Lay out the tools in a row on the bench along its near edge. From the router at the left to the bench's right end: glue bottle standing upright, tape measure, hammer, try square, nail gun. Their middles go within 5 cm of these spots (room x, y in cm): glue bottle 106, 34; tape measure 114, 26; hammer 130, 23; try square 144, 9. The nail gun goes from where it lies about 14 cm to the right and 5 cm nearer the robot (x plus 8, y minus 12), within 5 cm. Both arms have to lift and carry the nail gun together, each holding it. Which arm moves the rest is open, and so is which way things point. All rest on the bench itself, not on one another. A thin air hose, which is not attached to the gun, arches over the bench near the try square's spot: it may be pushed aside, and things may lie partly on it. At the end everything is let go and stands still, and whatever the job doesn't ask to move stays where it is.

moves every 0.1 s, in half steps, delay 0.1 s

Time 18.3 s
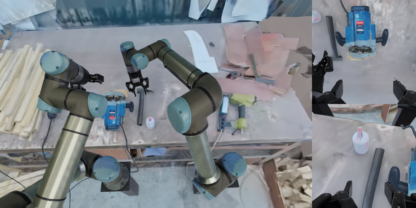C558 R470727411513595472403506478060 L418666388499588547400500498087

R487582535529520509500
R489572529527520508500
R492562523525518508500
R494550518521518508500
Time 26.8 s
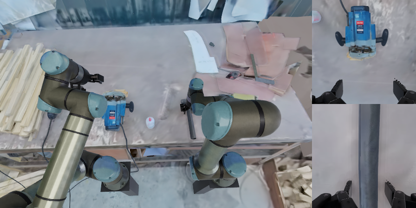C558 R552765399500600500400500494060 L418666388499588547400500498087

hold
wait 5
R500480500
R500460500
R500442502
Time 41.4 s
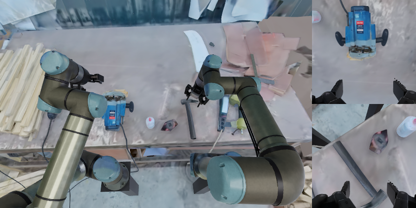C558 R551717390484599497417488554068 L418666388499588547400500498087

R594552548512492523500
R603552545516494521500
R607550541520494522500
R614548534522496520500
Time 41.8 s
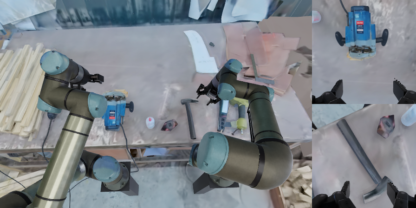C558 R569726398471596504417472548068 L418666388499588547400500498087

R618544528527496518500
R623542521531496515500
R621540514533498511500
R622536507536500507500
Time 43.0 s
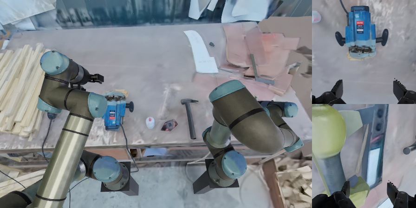C558 R631743399466576556417448520068 L418666388499588547400500498087

R560508475519506490500
R548504480515504489500
R535502485511502491500
R521502492506502495500
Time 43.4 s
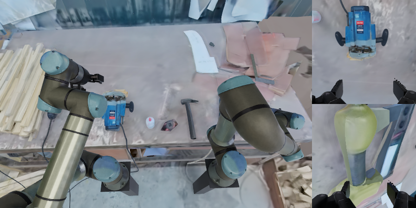C558 R642745395474571566414452517068 L418666388499588547400500498087

R508500497
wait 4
L507498507
L530490525496504498500
L564482550490510495500
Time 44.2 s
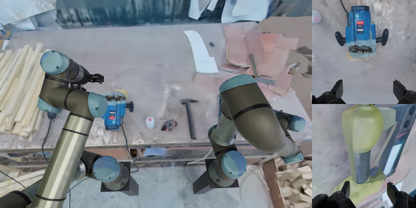C558 R644745394475570567413453517068 L419666389499588547400500498087

L600476575483516490500
L632478594479518488500
L661482608477520488500
L687492611475522490500
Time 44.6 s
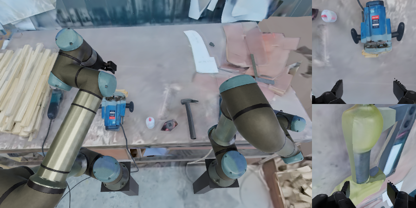C558 R644745394475570567413453517068 L438662402509592537400506507087

L707504608471524489500
L720520599469522491500
L723534588471520491500
L717544569472518494500
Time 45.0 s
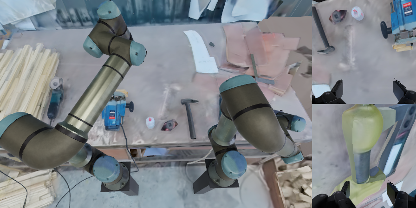C558 R644745394475570567413453517068 L476663422519597518403515519087

L698550551474518494500
L670550535478514496500
L631544521484510499500
L582530509490506499500
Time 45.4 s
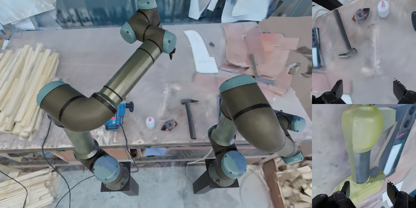C558 R644745394475570567413453517068 L510671431523597501406522526087

L536514503496504500500
L508504501
hold
hold
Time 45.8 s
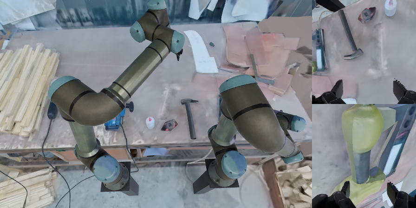C558 R644745394475570567413453517068 L517674432523597498407523528087

hold
L516506503498500500500
L553524511492500499500
L611552518486502499500
L665584520480504500500
L708616514474506500500
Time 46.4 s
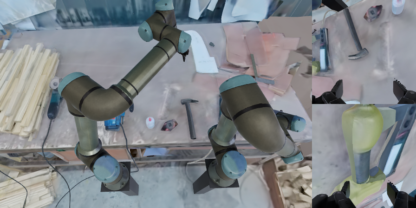C558 R644745394475570567413453517068 L530680434524597492407525527087

L733646500470504501500
L743676479468504503500
L737694456467504505500
L718700435469504507500
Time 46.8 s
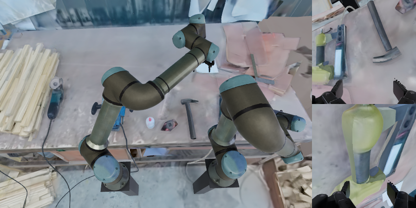C558 R644745394475570567413453517068 L572707433522594474407529525087

L689696422471504508500
L652676417475504508500
L607640429481502506500
L564588451490500505500
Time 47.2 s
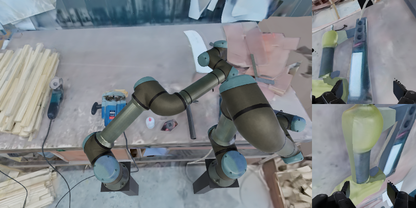C558 R644745394475570567413453517068 L604741420517589457407529522087

L526542478496500504500
L509512493
hold
hold
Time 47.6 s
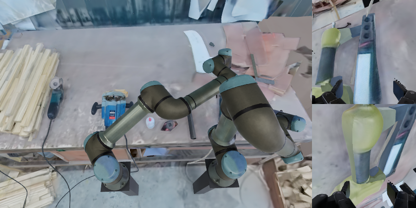C558 R644745394475570567413453517068 L610749415515588455406527521087

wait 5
R500512504 L501510494500500500492
R497522508 L503520490500500500492
R493532513 L503526484500500500493
R493532513 L505518486
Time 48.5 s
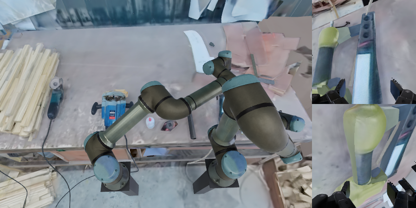C558 R644747395476570567413454517068 L610752414515588454406527521079

R493522509 L503508490
R495522508 L503510490
R493524509 L503512488
R493532511 L505520484
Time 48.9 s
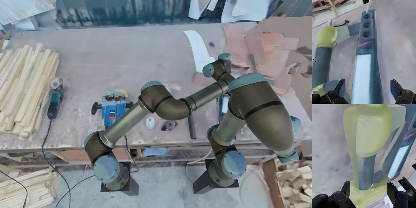C558 R643751396476570567413454517068 L611756412515588454406527521080

R493530511 L505520484
R495520508 L503510490
R493520509 L503510490
R493522509 L505510490
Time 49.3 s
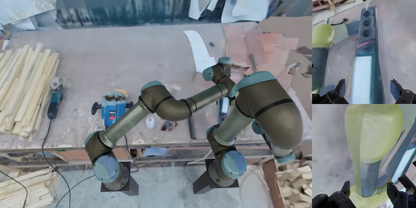C558 R643756398476570567413453517068 L611760410515588454406527521080

R491530511 L505518488
R493526509 L505514488
R493524509 L505512490
R495514506 L503504492
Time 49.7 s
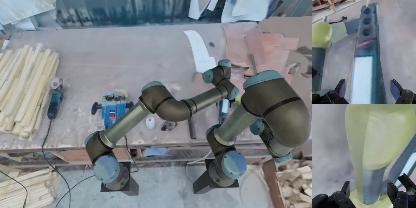C558 R642760400476570567413453517068 L612764408515588454406527521080

R496506502
R498500500500500500460 L500494500500500500460
R498500500500500500460 L502494500500500498460
R498502500500500500460 L502494500500500498460
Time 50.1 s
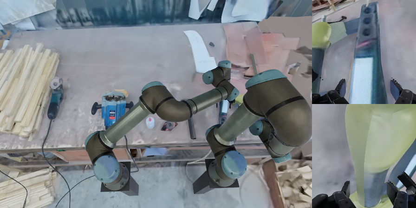C558 R642761401476570567413453517060 L612764407515588454406527521071

R496502500500500502460 L502498500500500498460
R496502500500500502460 L500494500498500500460
R498500500500500500460 L502494498498500498460
R498500500500500500460 L502494498
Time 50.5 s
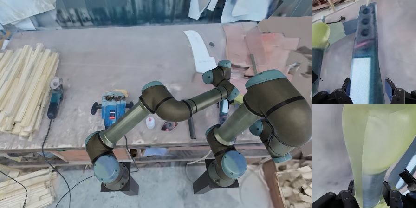C558 R641761401476570567413453517051 L612764407515588454406527521064

L502496498
L502494500
L502494500
L502494500
R498490500 L502482500
R498478500 L502470500
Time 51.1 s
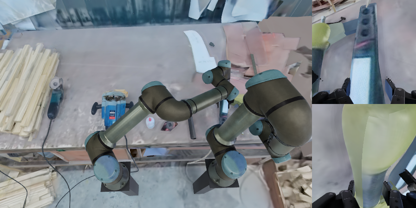C558 R641761400476570567413453517050 L612764407515587454406527521064

R500456502 L504450500
R500444502 L504436500
R500458502 L504452500
R498482502 L504474500
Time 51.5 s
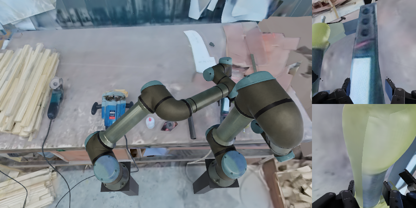C558 R641754400476570567413453517050 L612757407515587454406527521064

L504492500
L504492500
L504494498
L504494498
L504494498
L504494498
R510484499500496500490 L512476495500496498490
R520468496500494500490 L519460490
R529466494500492500490 L527460486500492498490
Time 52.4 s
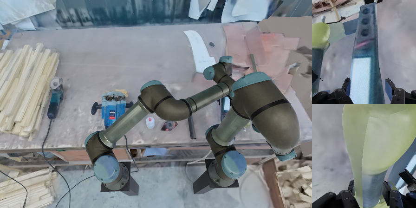C558 R642751400475570567413453516050 L613754407515587454406527520064

R529480494500492500490 L529472486500492498490
R533488495500492500490 L531480485500490500490
R531492495500492500490 L529484486502492500490
R531496495500492500490 L531490487500494498490
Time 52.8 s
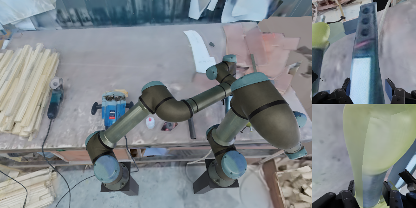C558 R647747399471570566413453511050 L617750404517588455405527515064

R531500495500492500490 L531494487500494498490
R533502493500492500490 L533496485500492498490
R533504493500492500490 L533498485500490498490
R531504493500492500490 L531498485500492498490
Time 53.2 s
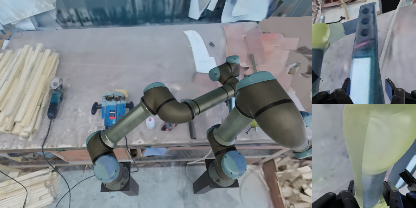C558 R653747398468570564412453507050 L623750402520588456404527511064

R529506494500492500490 L529502486500492498490
R529508494500492500490 L531504487500492498490
R531512495500492500490 L531508487500492498490
R529512492500492500490 L531508485500492500490
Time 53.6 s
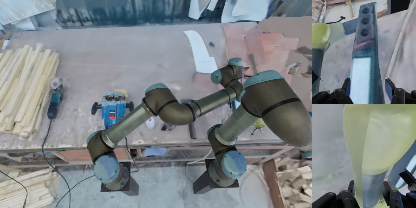C558 R658748398465569563412453502050 L628751399522588457404527505064

R529512492500492500490 L531508487500492500490
R518508496 L521504492
R516512497500494500490 L519508494500496498490
R516516497500494500490 L519512492500496498490
